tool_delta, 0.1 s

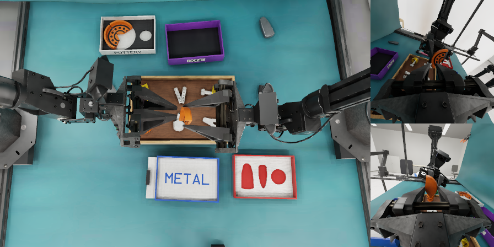R 6 525 122, -98 -18 -2, 0 -7 100, 36. L -34 534 133, 99 17 2, 7 -33 -94, 17. Camera 673, 0 98 20, 100 0 0

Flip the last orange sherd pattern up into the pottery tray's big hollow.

R500500500500500500464 L502498508501500499501
